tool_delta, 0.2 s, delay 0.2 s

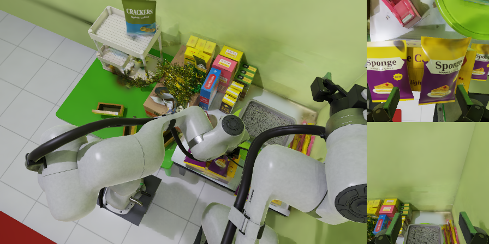R 379 498 305, 39 42 82, 90 0 -43, 91. L 146 1020 282, 0 100 2, 95 1 -31, 91. Camera 1239, 0 92 39, 100 0 0

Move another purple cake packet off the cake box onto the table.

R500500500500500500500 L497449499499497501500
